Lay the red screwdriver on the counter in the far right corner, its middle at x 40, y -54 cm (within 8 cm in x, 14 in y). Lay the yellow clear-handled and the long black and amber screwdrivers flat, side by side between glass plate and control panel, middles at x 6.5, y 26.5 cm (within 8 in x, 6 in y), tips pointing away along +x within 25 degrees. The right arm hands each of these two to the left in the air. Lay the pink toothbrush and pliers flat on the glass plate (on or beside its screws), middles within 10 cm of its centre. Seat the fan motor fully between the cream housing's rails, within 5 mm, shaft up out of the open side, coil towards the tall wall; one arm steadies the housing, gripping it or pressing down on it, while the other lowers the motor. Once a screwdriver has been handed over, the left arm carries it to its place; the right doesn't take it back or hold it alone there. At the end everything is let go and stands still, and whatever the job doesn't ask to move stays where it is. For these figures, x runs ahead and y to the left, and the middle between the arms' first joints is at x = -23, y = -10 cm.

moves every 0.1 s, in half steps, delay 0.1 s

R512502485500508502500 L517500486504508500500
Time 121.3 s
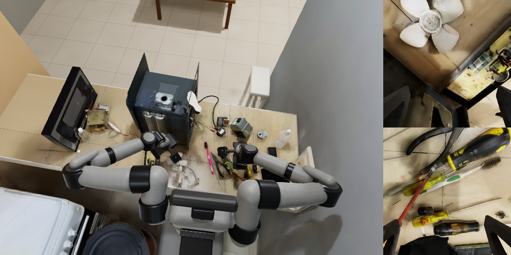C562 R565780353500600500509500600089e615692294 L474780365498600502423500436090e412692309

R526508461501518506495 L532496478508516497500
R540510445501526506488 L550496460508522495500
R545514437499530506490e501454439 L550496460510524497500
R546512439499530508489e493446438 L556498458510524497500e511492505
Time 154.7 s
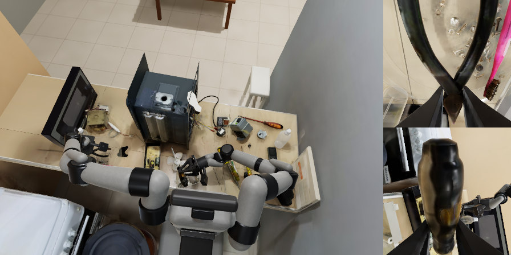C562 R492775335409525466468407519026e599728316 L371797369488599501492500400020e415691313

Re501514492 L506532501
L508526503
L506522499
L504520498
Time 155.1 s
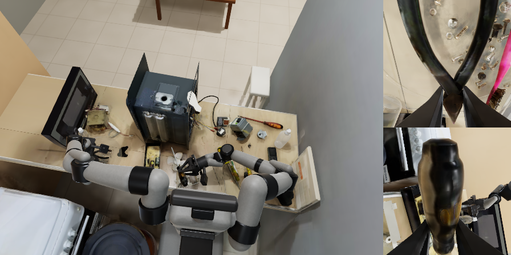C562 R492775335409525467468407518026e599729315 L371802369488599501492499400020e416695315

L504518500
L504514500
L506514499
L504514500
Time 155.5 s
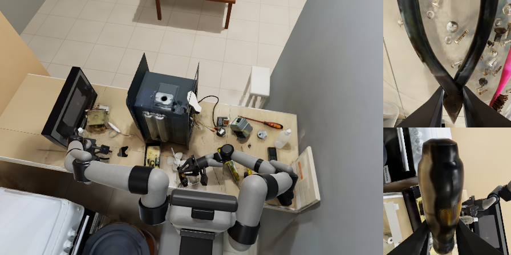C562 R492775335409525466468407519026e600729315 L371804369488599500492499400020e416697316

L504514500
L504512498500502500514
L504508498500502500511
L504508498498502500510
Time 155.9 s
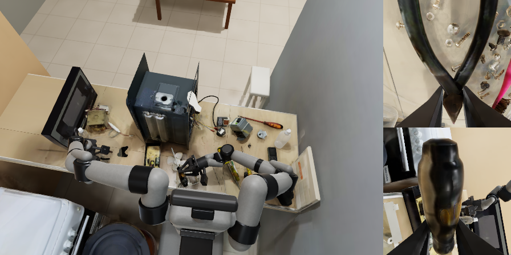C562 R492775335409525466468407519026e600729315 L371805370488599501492500400030e416697317

L502506496
L504508496
L504506498
L502504498
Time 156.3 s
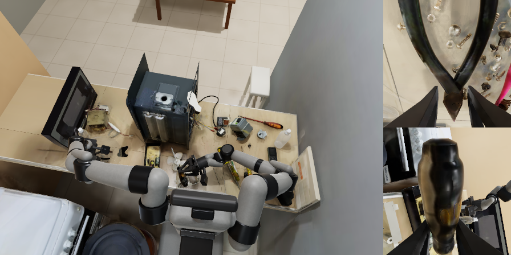C562 R492775335409525466468407518026e600729315 L372805370488599501491500400030e416698317

hold
hold
hold
hold
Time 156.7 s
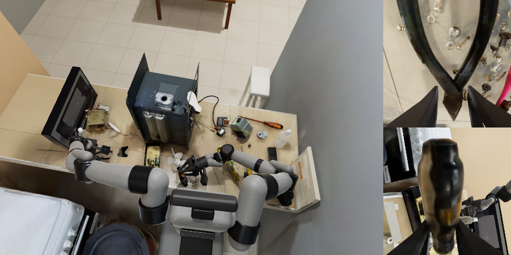C562 R492775335409525466468407518026e600729315 L371806370487599501491500400030e416698317

hold
hold
hold
hold
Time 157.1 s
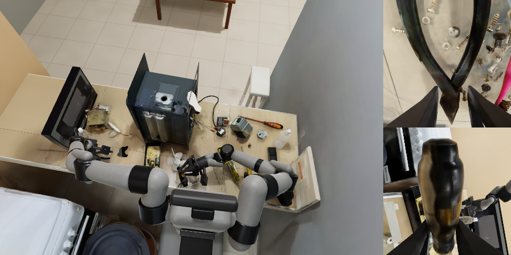C562 R492775335409525466468407518026e600729315 L371806370487599501491499400030e416698317

hold
hold
L500478500
L500458500
L502434500
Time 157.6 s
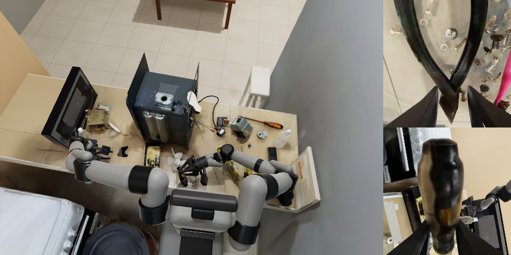C562 R492775335409525466468407518026e600729315 L372804369488599499490498401030e416695315

L500420500504500500500
L515426490504502498500
L530436483504504496500
L548458475505506493500
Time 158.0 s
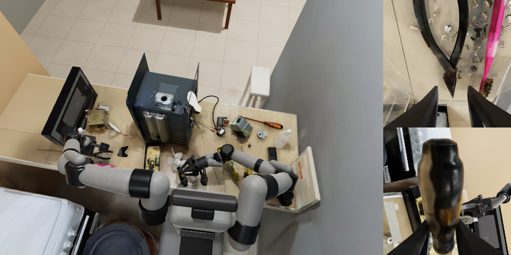C562 R492775335409525466468407518026e600729315 L377791367490599501486500401030e415686308

L554470474507506493500
L557480470505506491500
L557482474505508491500
L556482476507508493500
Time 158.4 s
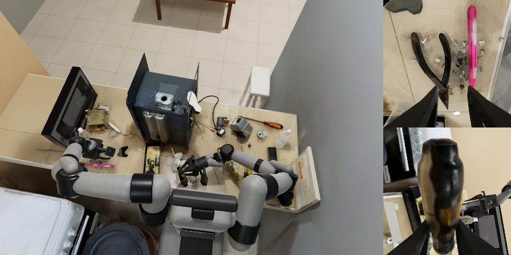C562 R492775335409525466468407518026e600729315 L390788362497600503480503402030e414679299

L557486474507508493500
L557486472507508493500
L557486474505508491500
L557486474505506491500
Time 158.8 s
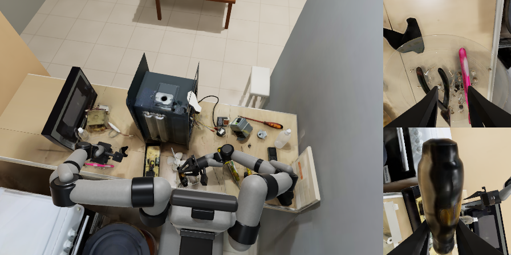C562 R492775335409525466468407518026e600729315 L403786356503600506473507404030e415675291

L557486474507508493500
L559486471507508493500
L559486471505508491500
L560486475505508491500
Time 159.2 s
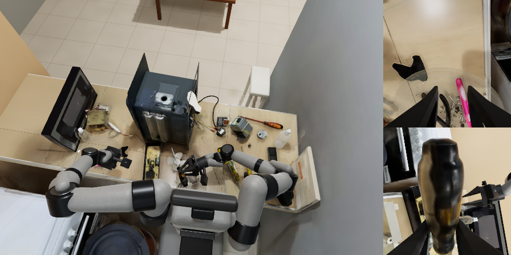C562 R492775335409525466468407518026e600729315 L416785350509599509467512406030e415672284

L561488473507508491500
L561486473507508491500
L559486473507510491500
L560484479509512489500
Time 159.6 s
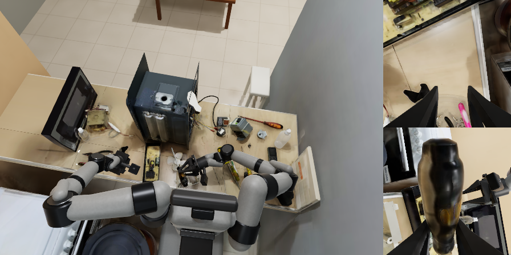C562 R492775335409525466468407518026e600729315 L429783345516598511461517410030e416671278

L564484477507514487500
L568482477506516485500
L568482479508516483500
L568482479510518483505
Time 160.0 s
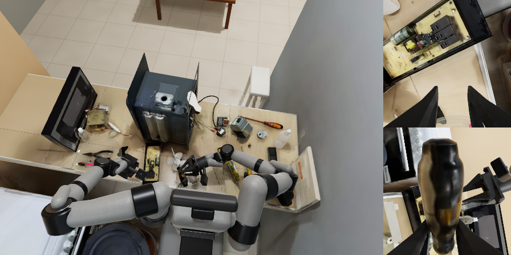C562 R492775335409525466468407518026e600729315 L442780340527595513453525415030e417671273

L568480479510520483505
L570478480510522481505
L568478480510522479500
L568478480510524479500
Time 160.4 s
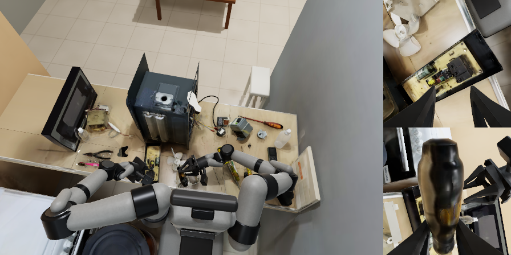C562 R492775335409525466468407518026e600729315 L456777336541590514445537425036e418671272

L570478482510524479500
L572478482510524479505
L576478480510526479505
L574478480510526479506
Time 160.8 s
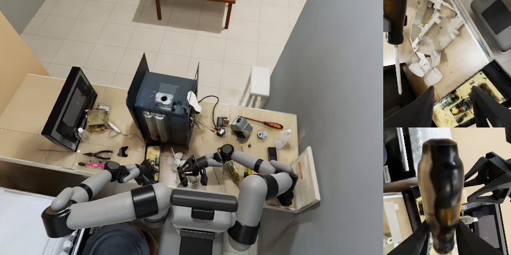C562 R492775335409525466468407518026e600729315 L469773332556582512439550438041e417671274

L572478482510524479500
L547484487505516487500
L539488486503514490500
L539488488505514487500
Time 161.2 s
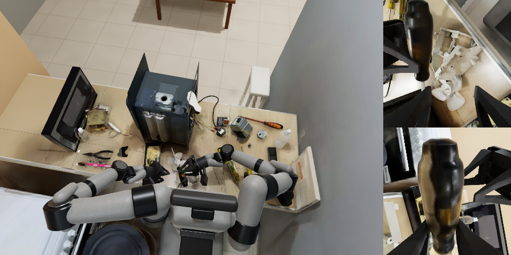C562 R492775335409525466468407518026e600729315 L479771330564576509437559449044e417672278

L545486485504514485500
L537488488503512490500
L529490489501510492500
L525492489501508494500
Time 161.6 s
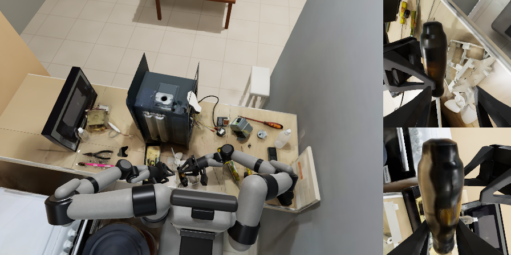C562 R492775335409525466468407518026e600729315 L485768329570571505438565456044e416673281

L521492492501506494500
L519492492501506494500
L515496492501504494500
L517494492501504494500
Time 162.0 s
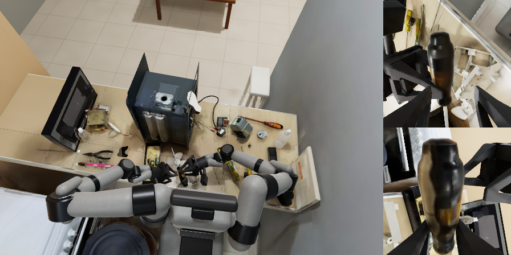C562 R492775335409525466468407518026e600729315 L488768328572569504438567459044e416673282

L517494492502504496500
L515494494502504496500
L510496497
L506498497
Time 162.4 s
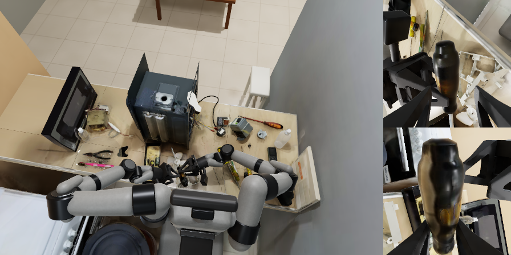C562 R492775335409525466468407518026e600729315 L490767327574567502439569461044e416673283

L504498500
L504498498
L504498500
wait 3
L516510502496498500500
L527518505492494501500
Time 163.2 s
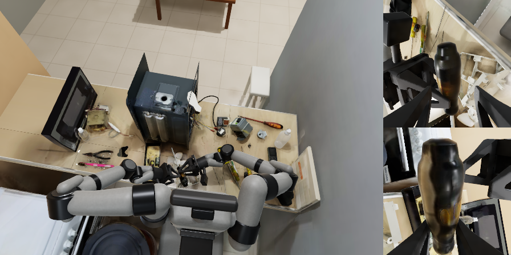C562 R492775335409525466468407518026e600729315 L491767327574567503439569461044e416673284

L526514501492496499500
L518514500
L516514502
L516512500
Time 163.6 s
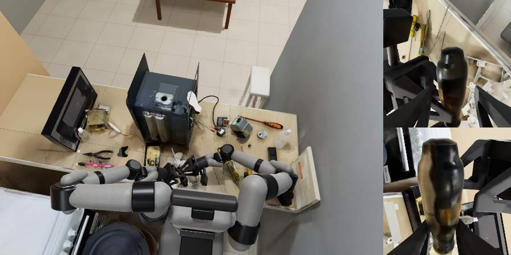C562 R492775335409525466468407518026e600729315 L496771328574567503440568457044e415675290

L514508500
L510508501
L506506501
L506506501
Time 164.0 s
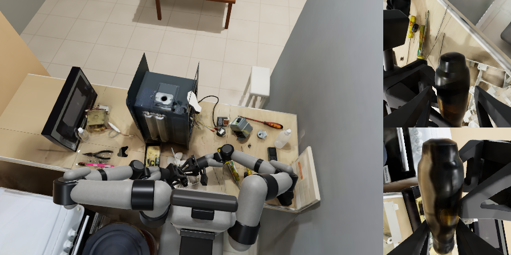C562 R492775335409525466468407518026e600729315 L498772327574567502440567457044e415677294

L506506503
L508506501
L506504501
L504502502498500500493
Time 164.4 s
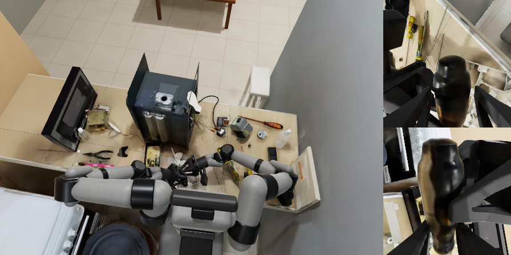C562 R492775335409525466468407518026e600729315 L499774328574567502440567457044e415678295

L502500502500500500493
hold
hold
hold
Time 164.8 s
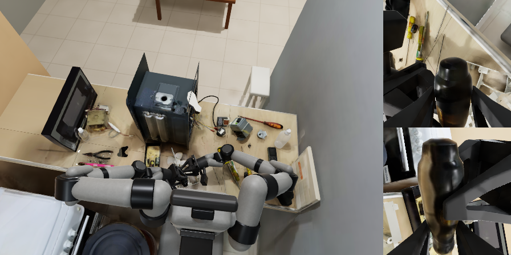C562 R492775335409525466468407518026e600729315 L500774327574567502440567456037e415678296

hold
L498500500500500500464
L498500500500500500464
L500500500500500500470
L500500500500500500470
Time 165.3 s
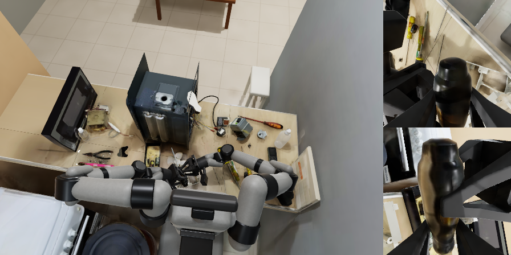C562 R492775335409525466468407518026e600729315 L500774327574567502440567456031e415678296

L498500500500500500470
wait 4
R500500500500500500517
R500500500500500500517
R500500500500500500515
hold
hold
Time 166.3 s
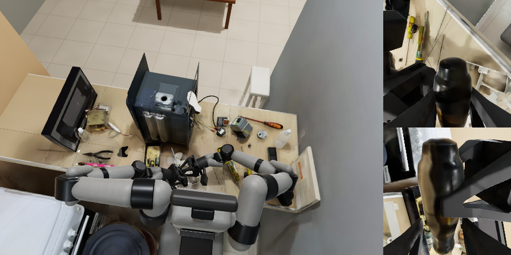C562 R492775335409525466468407518041e600729315 L500774327574567502440567456031e415678296

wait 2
R519494508
R538490516
R557488524 L480504502499502506490
R566484529502500498500 L460508502500504514490
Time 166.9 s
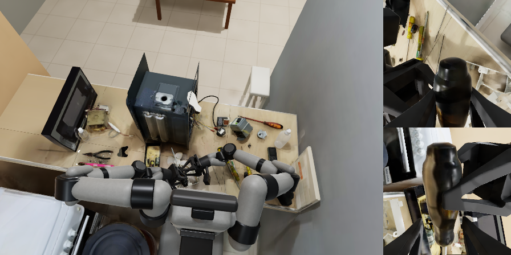C562 R498773336409524465468407518041e602726314 L499774327574567501440567456031e415677295

R571492528505500487500 L436512507500506520490
R571498526508500481500e527462485 L429512510500508522490
R573506522513500472500e526456483 L427512512501508524490
R572510516513500470500 L429510510501508524490
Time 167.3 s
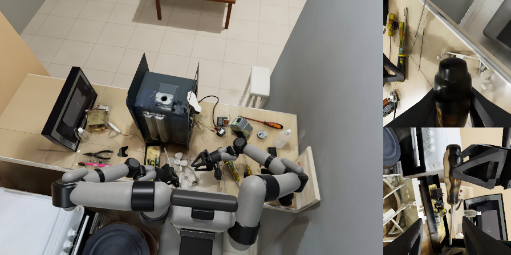C562 R512773342413537467457411513041e606719312 L486777327563577496428557459031e416675290

R572510512514498466500 L429510510501508524490
R574512514514496466500 L427512510501508524490
R572510514514496466500 L427512510501508524490
R574512514514498464500 L427512510501508524490
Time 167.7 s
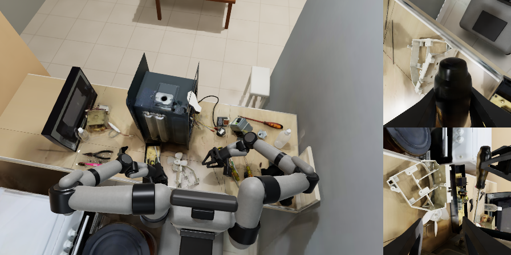C562 R524774345423556470440420505041e610710310 L474779328551586493419545463031e416674287

R574512514514498466500 L426510508501508524490
R574512514514498466500 L428510508501508524490
R576516514514496466500 L427512510501508524490
R574514514514496466500 L427512514501510524490
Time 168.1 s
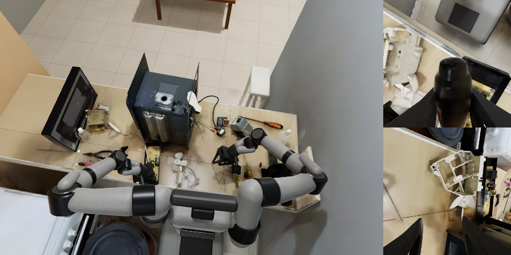C562 R540777348440577476422438495041e611700306 L457782329534593490410529469031e416673287

R574514516514498466496 L432516521503512524490
R574514516515498468500 L439518527505514524490
R574516518515498468495 L448522536504518522490
R574518516513498468500 L450526542504520520490
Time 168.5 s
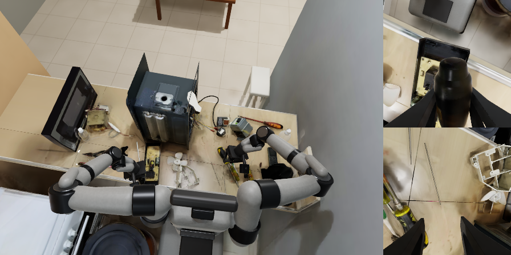C562 R555780352459590484410457489036e612695304 L444786335517598490404515478031e416673290

R572518518513498468495 L459528549506522517490
R572518518513498468500 L465530548506520515490
R575516520513498470494 L473540545505518513490
R575516522515500470500 L476550543505516513490
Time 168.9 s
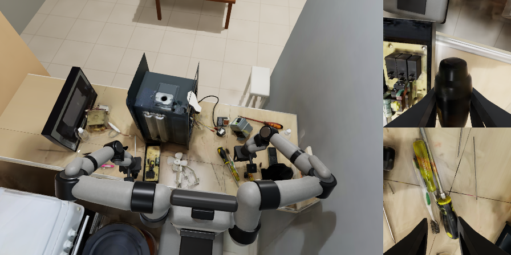C562 R568783355479597490404478483029e613693302 L435792344503600493400503493031e417677299

R569524521513500472495 L490558523503510508490e497538543
R556526516512500477500 L501556510e495536531
R539524510508500483500 L500546498
R528528503503500490500 L497534490
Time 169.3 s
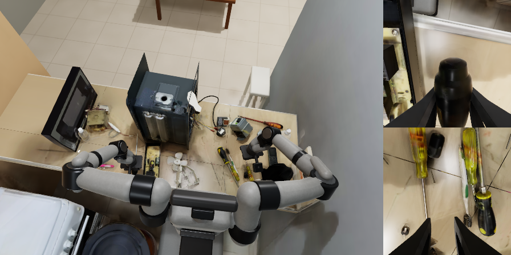C562 R579787359495600499402495482024e613692301 L433802347500600494400500497031e416682306

R518532500501500494500 L500522502
R512532501 L504516502
R508526501502502496500 L502512504
R504520502 L500512502
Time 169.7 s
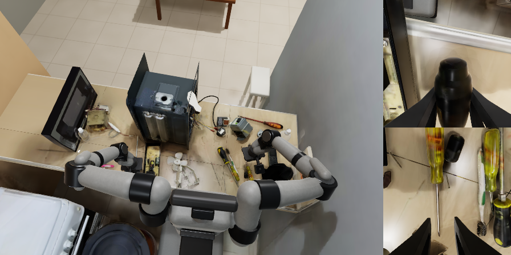C562 R582792359498600500402498482024e613694301 L433805347500600494400500497031e417684308

R506518503 L500510504
R508516501 L502508504
R504514502 L500508502
R500514504 L500508502
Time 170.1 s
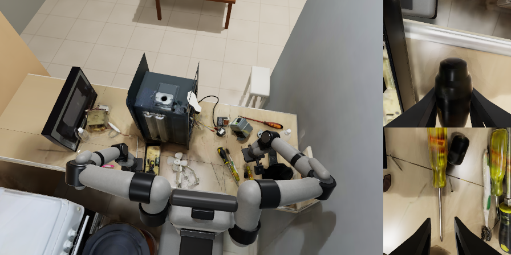C562 R583794359500600500402499482024e613695302 L433807347500600494400500497031e417685309

R502514504 L500510504
R500512502 L500508504
R500508502 L500506502502500500514
R500506504 L500502504502500500513
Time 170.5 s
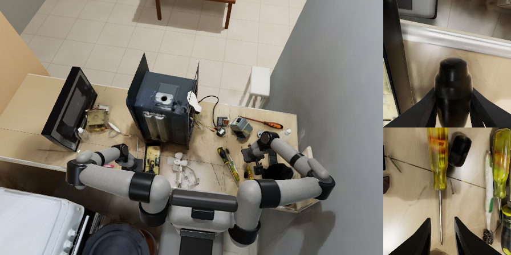C562 R583796359500600500402500482024e613696302 L433808347500600494400500497031e417686310

R502504504 L500502504500500500512
R500504502
R500504502
R500504502
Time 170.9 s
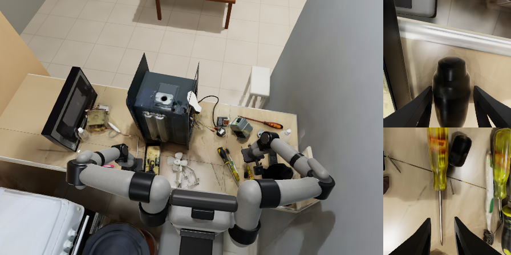C562 R583796359500600500402500482024e613696302 L433808347500600495400500497042e417686310

hold
hold
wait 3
R504518500 L500478500
R508534501 L500456500
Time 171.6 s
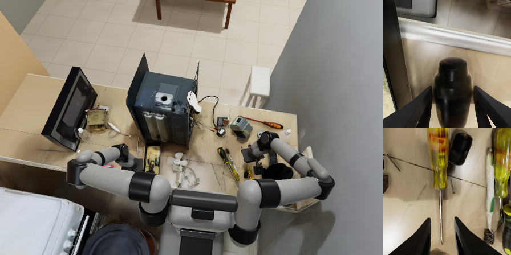C562 R584797359500600501402500482024e613698303 L433808347500600494400500497042e417684309

R506546499500502498500 L502434500
R500550500 L500426500502498498500
R498540502 L513428493501494492500
R500532500 L525432487501492488500
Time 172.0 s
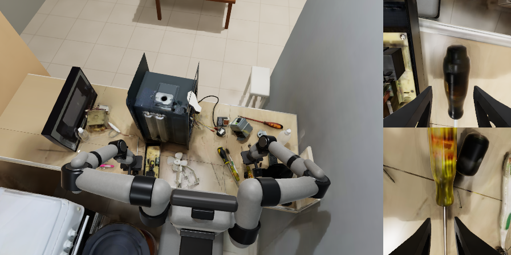C562 R585807358501600500402501483024e613702304 L435795347503600494400503496042e416679303

R498514502500500502486 L540444482498490482500
R500504504500500502486 L546452479497488476500
R501496506502500500484 L554460474497488474500
R501496506502500500492 L557464474497486472500
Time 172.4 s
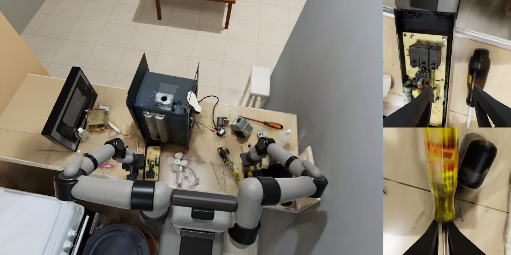C562 R584809358500600500402500483004e613704305 L445785344518598494402518489042e416675296

R503478506 L561468471497486472500
R505462506 L559468471497488474500
R507440505 L562470475497488474500
R508428503 L564472477497486474500
